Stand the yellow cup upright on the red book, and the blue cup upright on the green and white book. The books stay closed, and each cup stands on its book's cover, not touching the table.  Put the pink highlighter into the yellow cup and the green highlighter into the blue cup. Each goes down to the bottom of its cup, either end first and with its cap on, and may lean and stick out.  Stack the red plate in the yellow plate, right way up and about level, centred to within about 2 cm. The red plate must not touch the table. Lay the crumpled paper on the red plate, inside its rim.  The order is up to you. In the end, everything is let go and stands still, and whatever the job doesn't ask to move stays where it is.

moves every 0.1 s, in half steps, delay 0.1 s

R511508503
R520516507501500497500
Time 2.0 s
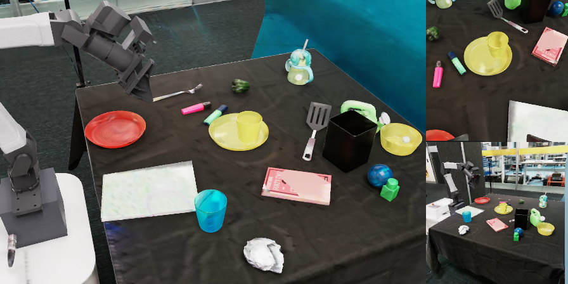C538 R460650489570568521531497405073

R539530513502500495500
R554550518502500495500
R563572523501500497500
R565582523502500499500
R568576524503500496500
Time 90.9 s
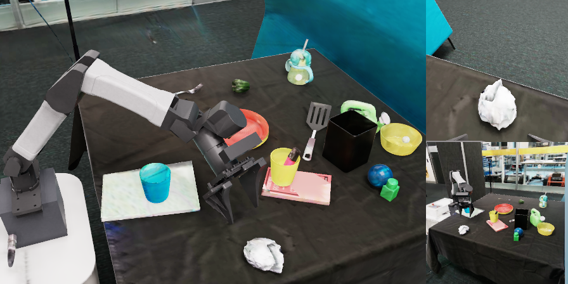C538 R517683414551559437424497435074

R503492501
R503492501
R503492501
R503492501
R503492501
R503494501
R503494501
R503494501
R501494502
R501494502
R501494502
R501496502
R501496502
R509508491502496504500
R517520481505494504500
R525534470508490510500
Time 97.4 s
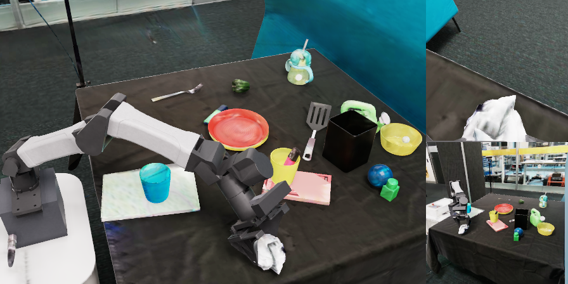C538 R529701401552569450432498427060

R500502500500500500472
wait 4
R489482504
R480464509
R472440515
R471420518
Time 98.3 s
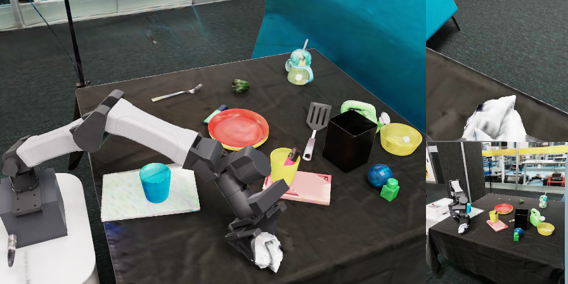C538 R527699402552569450432497427060

R472426536500494500490
R469446556501488502490
R475482580501480506490
R485512597502474508490
R499522601503472505490
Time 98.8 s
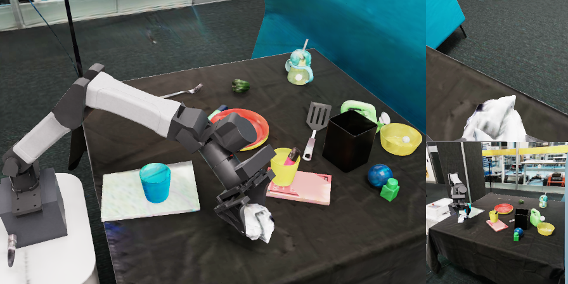C538 R521683409556567451435498424060

R502522599502470504490
R504512594503470501490
R505500591501470497490
R507492592502472495490
R508492594502470495490
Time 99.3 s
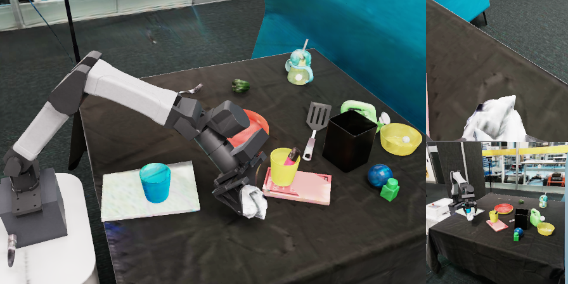C538 R520687428561570462450496414060

R508498596501470497490
R505504596502470499490
R500508596503470501490
R499508594503470501490
R499506594503470501490
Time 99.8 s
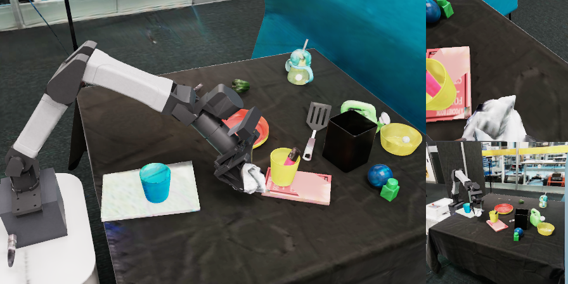C538 R521686446568569473466497406060

R499504594502472499490
R498504595502472499490
R496504596500470500490
R498506595501470502490
R498506595501470502490
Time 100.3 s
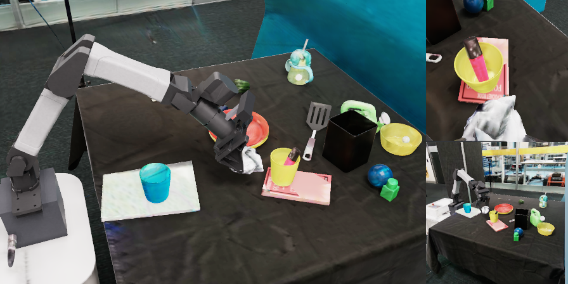C538 R520686463571568485482497402060

R497506593503470501490
R495506594503470501490
R498506595503470501490
R496508596501470502490
R497508598501470502490
